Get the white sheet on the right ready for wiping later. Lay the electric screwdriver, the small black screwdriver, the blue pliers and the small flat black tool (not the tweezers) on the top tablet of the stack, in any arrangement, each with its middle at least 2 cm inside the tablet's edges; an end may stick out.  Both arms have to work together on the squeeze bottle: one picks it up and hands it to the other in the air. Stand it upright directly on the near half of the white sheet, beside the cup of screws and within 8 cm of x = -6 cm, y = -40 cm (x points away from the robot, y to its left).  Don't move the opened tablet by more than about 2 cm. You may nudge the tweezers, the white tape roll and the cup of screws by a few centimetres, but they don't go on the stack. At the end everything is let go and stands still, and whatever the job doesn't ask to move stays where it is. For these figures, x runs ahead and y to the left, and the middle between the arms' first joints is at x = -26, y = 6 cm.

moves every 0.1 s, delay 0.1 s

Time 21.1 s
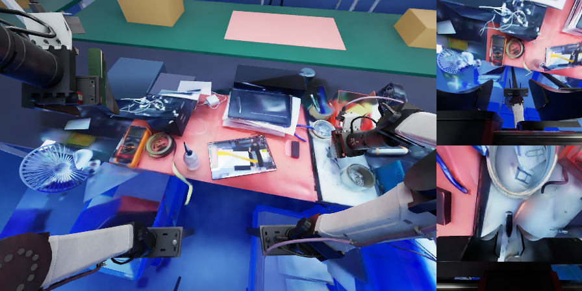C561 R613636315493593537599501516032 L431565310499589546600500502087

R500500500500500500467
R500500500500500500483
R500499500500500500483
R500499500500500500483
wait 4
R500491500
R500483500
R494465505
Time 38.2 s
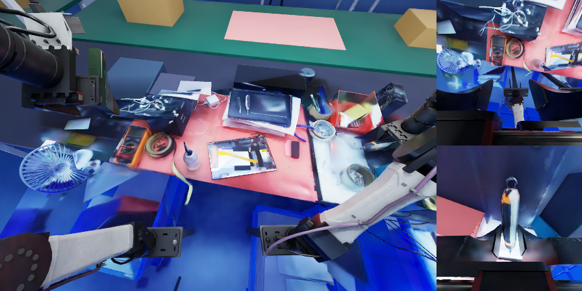C561 R652620323533594503525494403037 L431565310499589546600500502087

R415425537510469496490
R409449535508469498490
R405464535508469500490
R404468537509469500490
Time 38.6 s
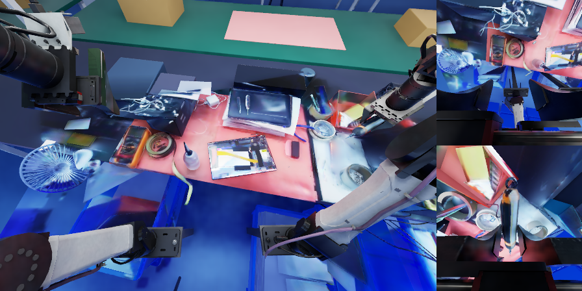C561 R627610332531594513553494415037 L431565310499589546600500502087

R408465541512470498490
R411461544515471497490
R411459544516471498490
R411460543516471499490
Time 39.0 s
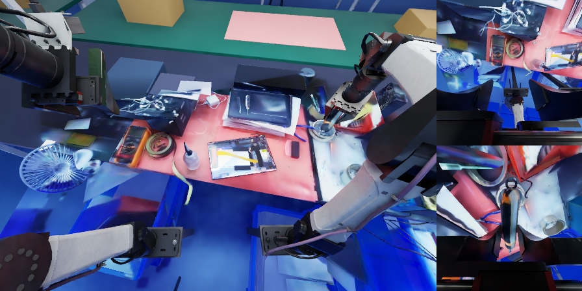C561 R599610342525595520576494435037 L431565310499589546600500502087

R410462541515471500490
R409462540515471501490
R408462541515471502490
R408463543514471503490
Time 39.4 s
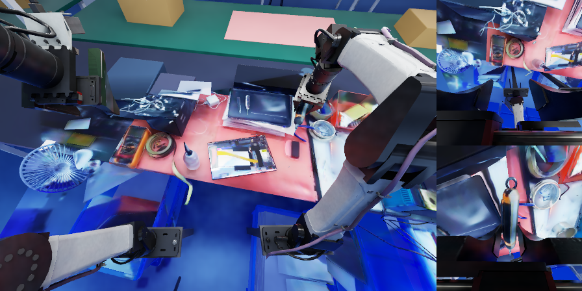C561 R573608352518594530592495460037 L431565310499589546600500502087

R408471542512471504490
R422485534508476504490
R437494524505480504490
R461501516505488504490
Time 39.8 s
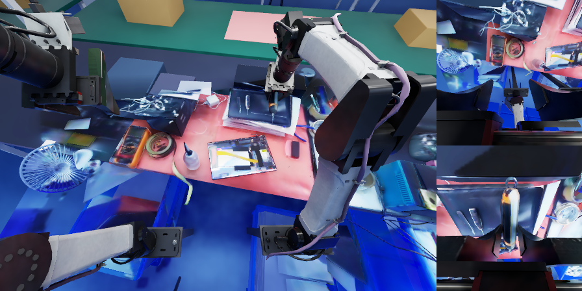C561 R549608364510592538599496485037 L431565310499589546600500502087

R476504513506493504490
R485499513508496505490
R486499514509496505490
R485496514509496505490
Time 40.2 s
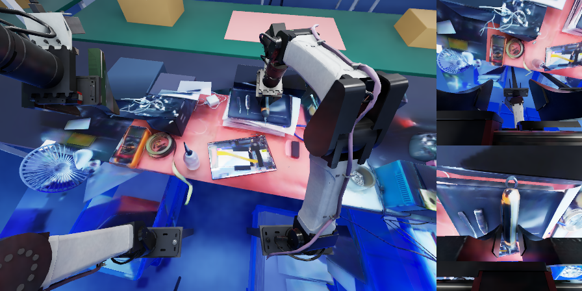C561 R547614364509593535599495488037 L431565310499589546600500502087

R485496515509497505490
R485495514509497505490
R485495514509497505490
R485495514509497505490
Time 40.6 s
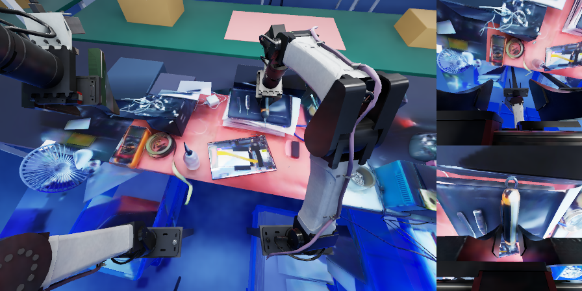C561 R547614364509593536599495488037 L431565310499589546600500502087

R485495514508497505490
R485495514508497505490
R485495514508497505490
R485495514508497505514
R485495514508497505512
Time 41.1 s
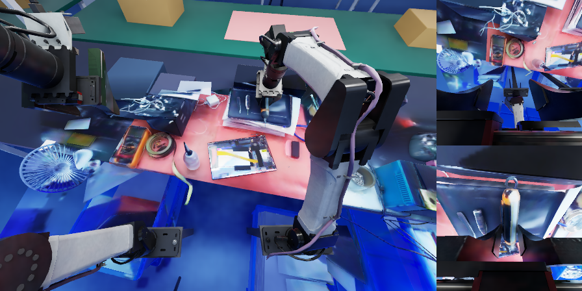C561 R547614364509593536599495488037 L431565310499589546600500502087

R485495514508497505511
R486493509506497505500
R488491505505497505500
R491491502503498504500
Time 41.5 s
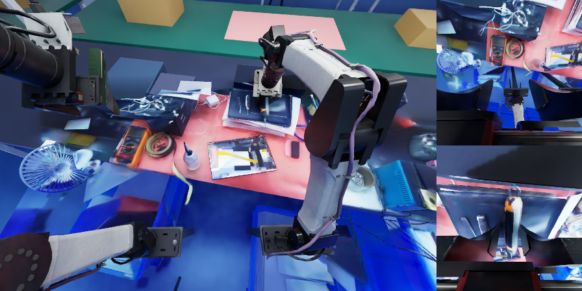C561 R546615367507591541599498489048 L431565310499589546600500502087

R493491500502498503500
R494490500502499502500
R496490499
R498490499
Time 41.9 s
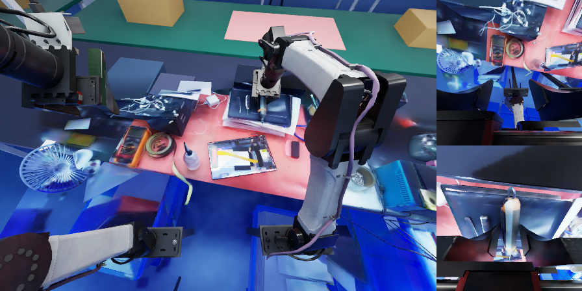C561 R544616368503591541600501490048 L431565310499589546600500502087

R499490499
R499490499
R500492499
R500495499
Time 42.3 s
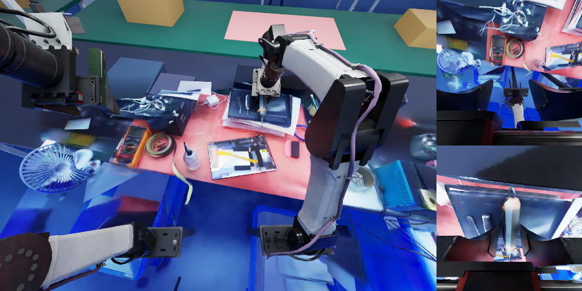C561 R543614368503590543600501491048 L431565310499589546600500502087

hold
R501502499
R501502499
R501502499
R501502499
R501502499
R501502499
R501502499
R501502499
R501502499
R501502499
R501502499
R501502499
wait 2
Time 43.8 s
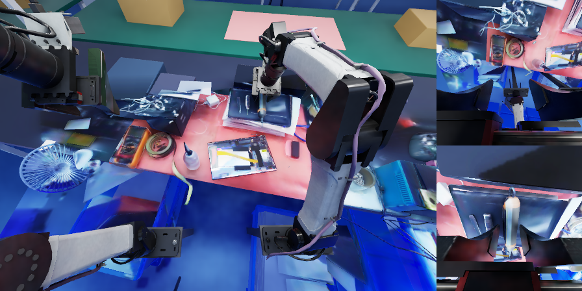C561 R544613367503590543600501491048 L431565310499589546600500502087

hold
R500498498
R500494496
R499484491
R498475488
R498464485
R498455484503500501500
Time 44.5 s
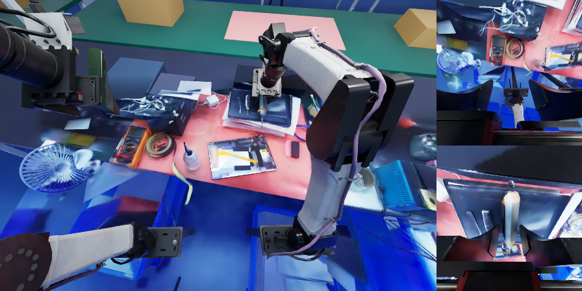C561 R543612364504592539600500491048 L431565310499589546600500502087

R498451484504500501500
R499453483504500500500
R508464480504497501500
R517473477503494502500
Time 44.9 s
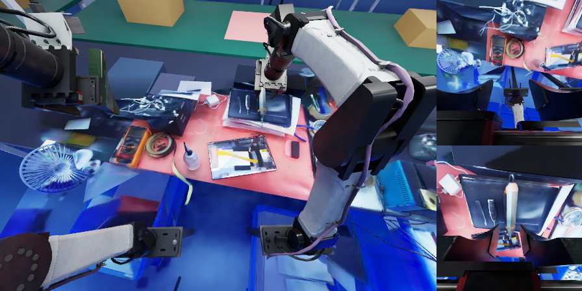C561 R543600360503590543600501491048 L431565310499589546600500502087

R539490472505487504491
R556503471507481507491
R570512473511476508488
R569511483516471510494
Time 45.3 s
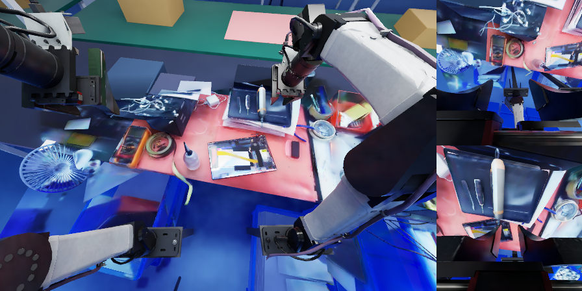C561 R560601345497591541600504498037 L431565310499589546600500502087

R561511488519466510490
R555512490521464510494
R539525495521463509494
R524536499521463509500
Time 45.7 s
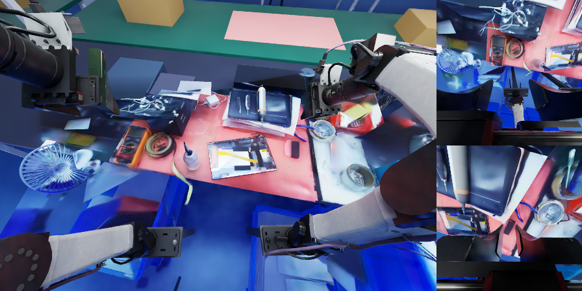C561 R583608337478586546597514520028 L431565310499589546600500502087

R506539506519467508500
R496540511516472508500
R493526512513481506500
R495512511511488504500
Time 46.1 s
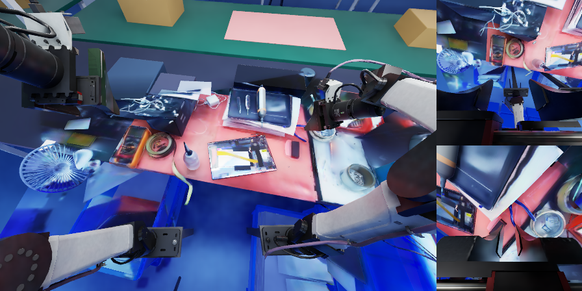C561 R584619336461580546588517545026 L431565310499589546600500502087

R499503509509493503500
R500503507507495503500
R499503505506496504500
R499504504505497504500
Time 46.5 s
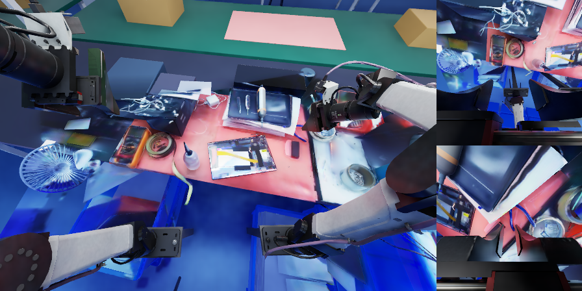C561 R584619338460577549586514549026 L431565310499589546600500502087

R499504503503498504500
R498505502502498503500
R498504501
hold
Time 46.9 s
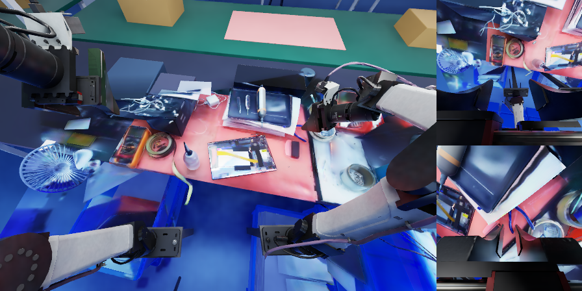C561 R584620339456575550584515552026 L431565310499589546600500502087

hold
hold
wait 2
R500506499
R500512498
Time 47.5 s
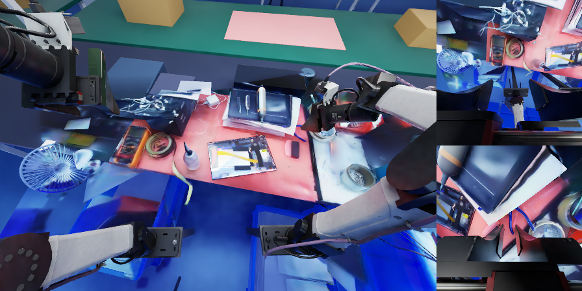C561 R583620339456574551584515552026 L431565310499589546600500502087

R500520498498500500500
R501523499
R502521501
R502517502
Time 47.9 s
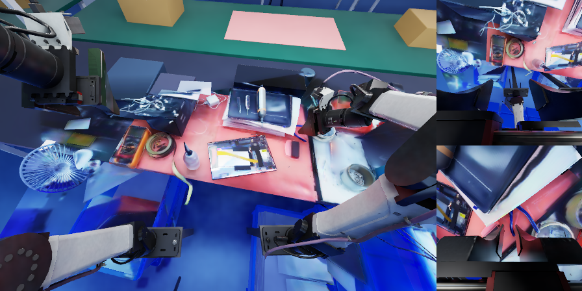C561 R583627337454575548584517552026 L431565310499589546600500502087

R503513503
R503508503
R502507502
R502507502
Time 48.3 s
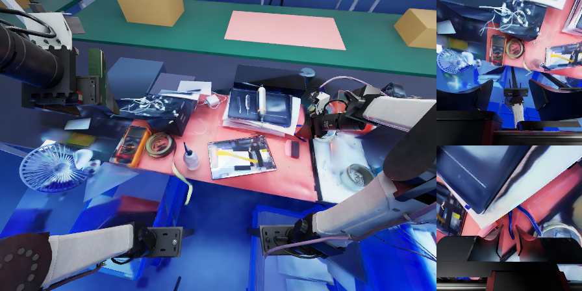C561 R583630338455575549584517552026 L431565310499589546600500502087

R502509501
R502511501
R501510500
R502506501
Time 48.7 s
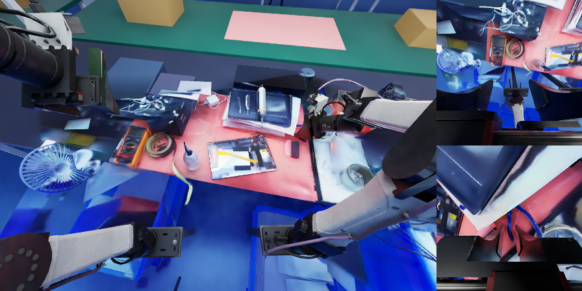C561 R583633338455575549584517552026 L431565310499589546600500502087

R502503501
R502501501
hold
hold
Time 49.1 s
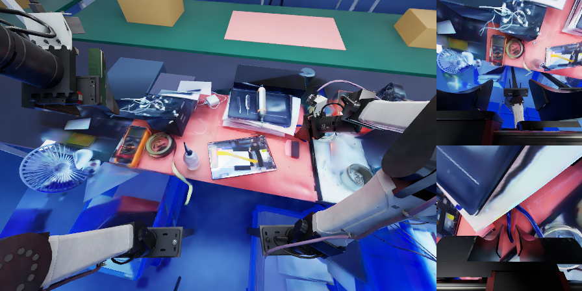C561 R583634338455574549584516552026 L431565310499589546600500502087

hold
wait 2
R501501500500500499473
R501501499500500499473
R501501499500500499488
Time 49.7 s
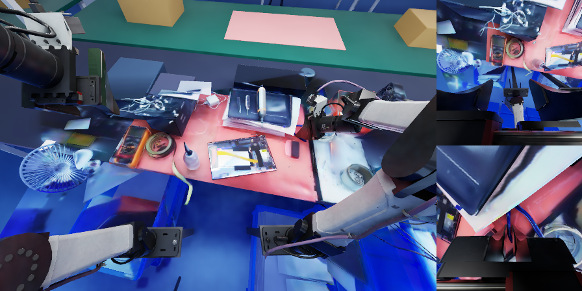C561 R583634338455574550584516552010 L431565310499589546600500502087

R501501500500500499490
R501501500500500499490
R501501500500500499490
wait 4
R501498500
R501495500
R501489499
R501483499
R507480493
R512477488
R520476479
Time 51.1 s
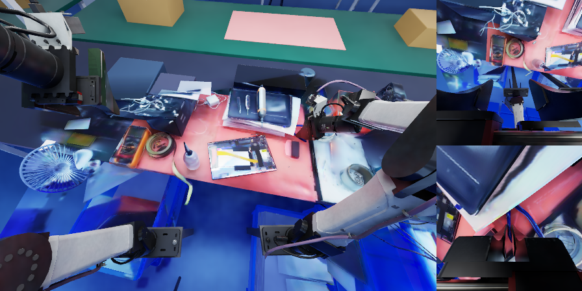C561 R584634337455575549584515553010 L431565310499589546600500502087

R525475473
R523470472
R519466474
R509447484502499502490
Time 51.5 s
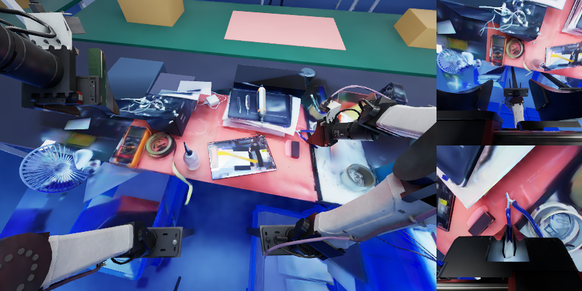C561 R594633328458576549585515550010 L431565310499589546600500502087

R502430493503501503490
R492412502504510506490
R485403503504519510490
R464419514503529515490
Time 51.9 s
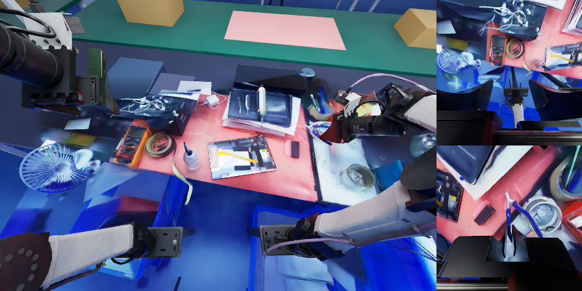C561 R598615328462575554589513544010 L431565310499589546600500502087

R446438527502534518490
R428461542502537520490
R423476554503539520490
R430480561504543518490
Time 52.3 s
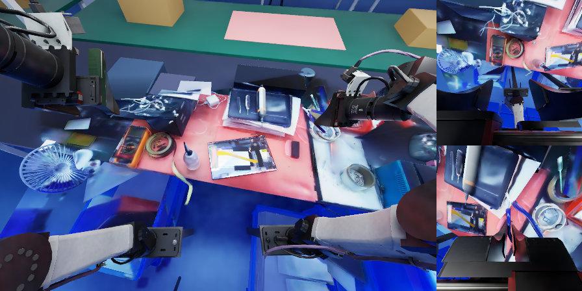C561 R577605335468572561595526518010 L431565310499589546600500502087

R437476566507547516490
R453477562510543513490
R466484556510538512490
R488501543508529509490
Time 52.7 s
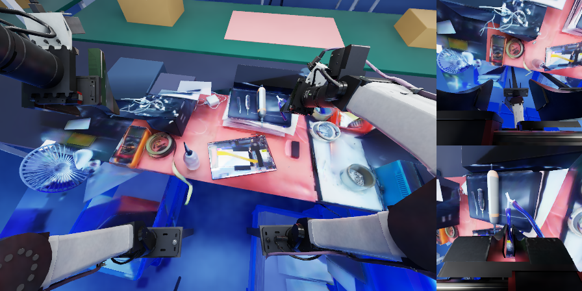C561 R556604350481569570592537489010 L431565310499589546600500502087

R502514533506521506490
R505512523507513504490
R502506519508508503490
R500496518509505502490
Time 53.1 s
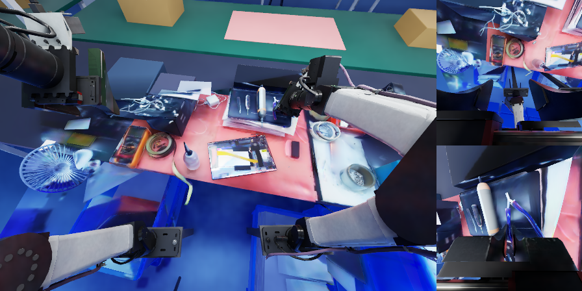C561 R557614355490570570588539473010 L431565310499589546600500502087

R499491517509503502490
R499490514507503501490
R498489512506502501490
R498489510505502502490
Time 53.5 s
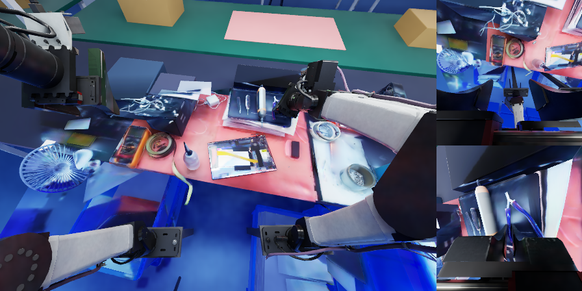C561 R557615357491568573588540474010 L431565310499589546600500502087

R498489510505502502490
R498489510505502502490
R498490509504502501490
R498491507503501501514
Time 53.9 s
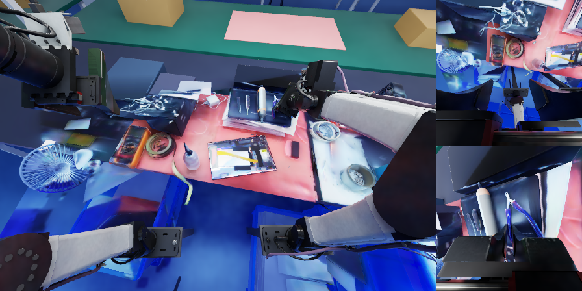C561 R557614358491567574587541473010 L431565310499589546600500502087

R498493505503500500513
R497493504502500500511
R497494503
R498496502
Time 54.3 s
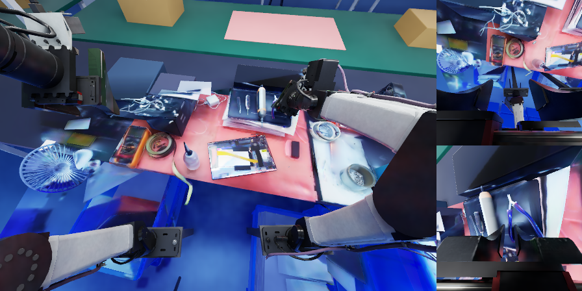C561 R557613359491565575587542473022 L431565310499589546600500502087

R500497501
hold
R501501498
R501501498
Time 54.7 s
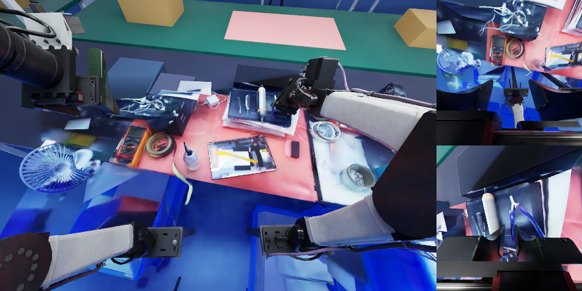C561 R557612360491564576587543474022 L431565310499589546600500502087

R501501498
R500501498
R501501498
R500501498
R500501498
R500501498
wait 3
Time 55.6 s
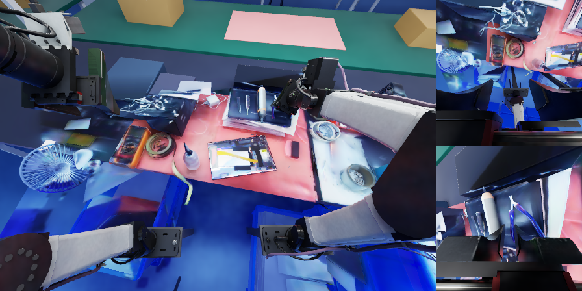C561 R557612359491565575587542473022 L431565310499589546600500502087

R500495498 L505507498503505499500
R499491496 L509514497506509497500
R497481491 L519528493512519494500
R496470487 L526532494520527491500
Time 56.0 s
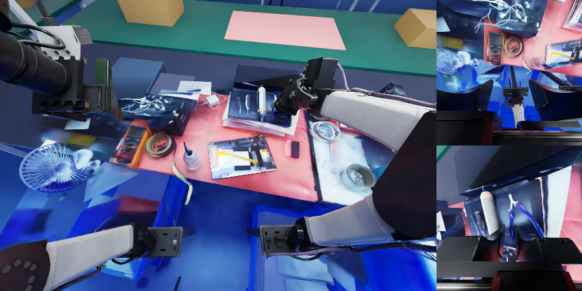C561 R557613358492567574587542472022 L433572307505590544600496497087

R494460484 L531535496526533490500
R493454483504499500500 L533533502531537489500
R489460480504494499500 L535533506533539488494
R486470476504489499500 L536533507534540488494
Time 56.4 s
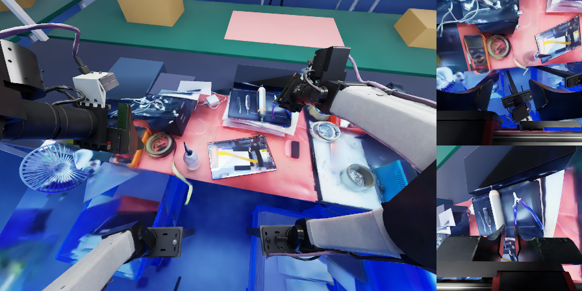C561 R556601354492564576587542474022 L442589300530579553594486468086

R480481471505478497510 L537532506534541488495
R475488468507468496510 L538531504535541488500
R471496463508460495512 L537531503535539487500
R470500461509457495507 L536532501535537487500
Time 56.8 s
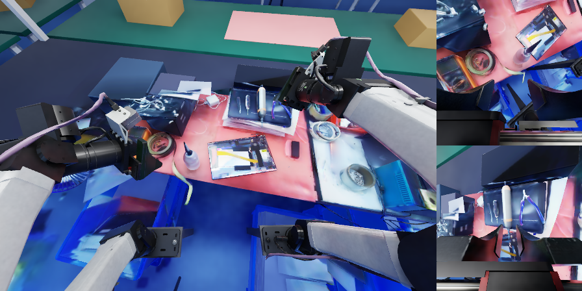C561 R550595347477560577592540496033 L453605298560561553574483435082

R471499461510456495510 L533536503533530485500
R471497461511455495507 L529541506531524483500
R470495460512454495510 L522533508526516484500
R469496458512454495507 L515522512524511486500
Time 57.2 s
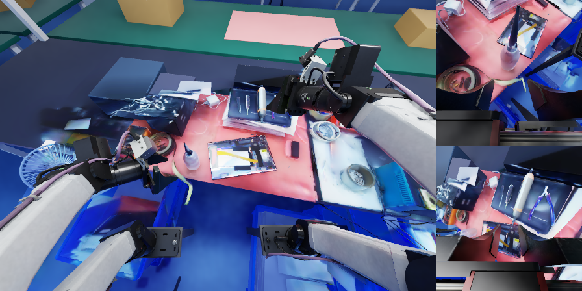C561 R543593338452555568588533535046 L462623295580540544554485417082

R469497457512454496511 L507502515522506492500
R470496456512454496507 L503493512518504495500
R471492457513454497511 L502489507513503496500
R471489458514454498507 L503491503508502496500
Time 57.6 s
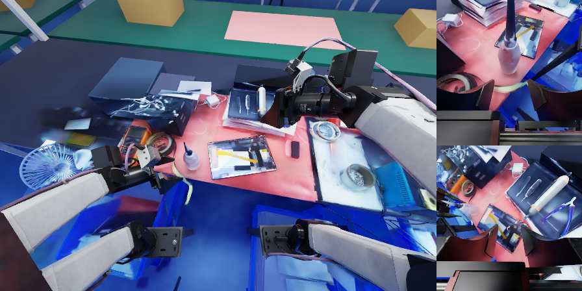C561 R536593328432554549568522570058 L463625298583530546550496413082

R470491458512454498511 L503493500505502496500
R469496455510454498507 L503494499503501496500
R468499453508454499510 L503496497502501496500
R469498451507455500506 L503498497501501497500
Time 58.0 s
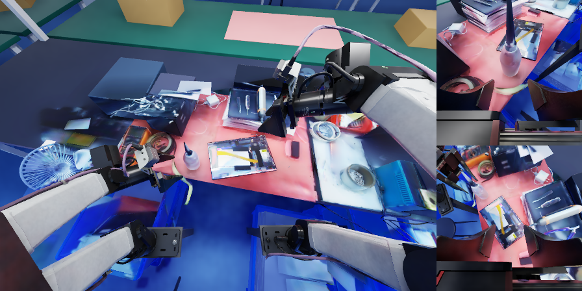C561 R530590320421555526535506594071 L463624299584527547549498413082

R474497457505463501507 L502500498
R479497462503470503500
R485497471500481504500
R490497479498488505500
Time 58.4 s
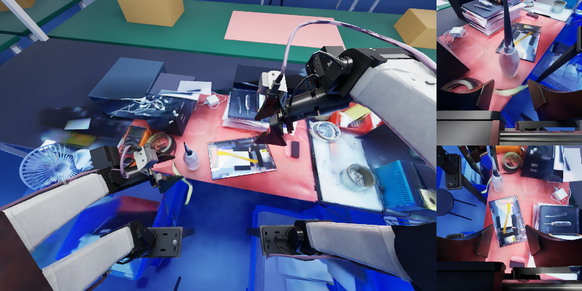C561 R525590312419558505505497600077 L464623299585525547548499412082

R491497484496493506500
R492497487495496506500
R492498488495497506500
R492497489495497506500
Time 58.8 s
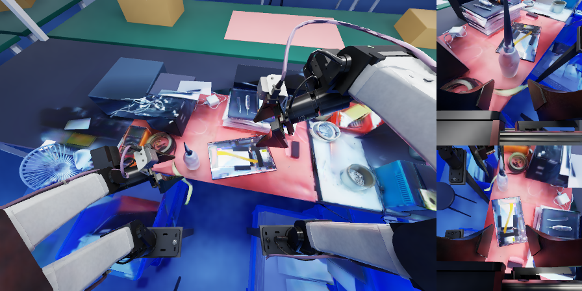C561 R525590310419558502501497600077 L464624298585525546548498412082

R493498490495498506500
R494499493496499504500
R496499495498500503500
R498500497
